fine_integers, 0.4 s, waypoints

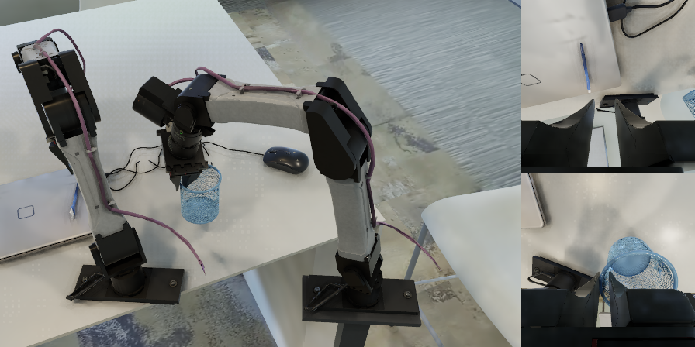R 156 140 147, 31 27 -91, 34 -93 -16, 11. L 234 381 105, -19 -19 -96, 22 -96 15, 26. Camera -581 -61 938, 70 4 -71, 5 -100 0
15633,13975,14727,-28379,-4550,-5200,1093,23445,38077,10522,29393,3033,-3085,2624

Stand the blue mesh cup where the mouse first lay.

15604,13920,11193,-29260,-4505,-6249,0,23668,40434,9372,30667,2594,-4299,2580
